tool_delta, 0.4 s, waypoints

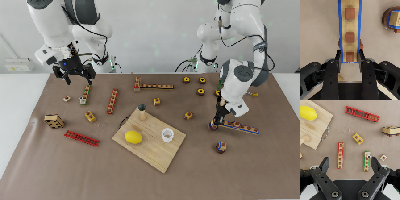R -292 558 491, -1 100 0, -100 -1 1, 87. L 352 797 451, 1 100 -2, -29 -1 -96, 31. Camera 897, 0 81 59, 100 -1 0

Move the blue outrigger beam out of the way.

L521459484500498571469
